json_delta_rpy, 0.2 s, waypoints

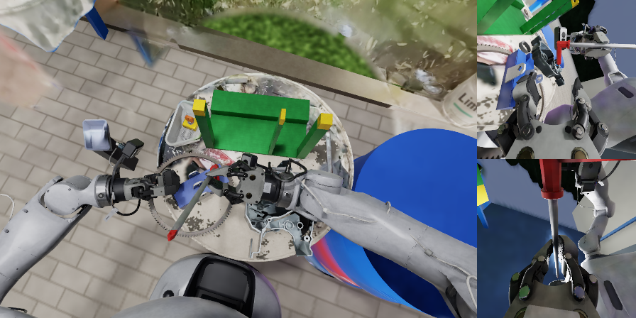R 333 90 251, -14 98 14, -89 -7 -44, 10. L 312 185 138, 38 -93 -5, -39 -21 90, 63. Camera 233 -4 805, 27 8 -96, 28 -96 0

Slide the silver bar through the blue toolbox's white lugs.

{"right": {"position": {"x": 24.8, "y": -66.0, "z": -0.1}, "rotation": {"roll": -4.6, "pitch": -6.3, "yaw": -8.6}, "grip": 0.00}, "left": {"position": {"x": -2.1, "y": -0.4, "z": -1.5}, "rotation": {"roll": 9.1, "pitch": -0.8, "yaw": -2.8}}}
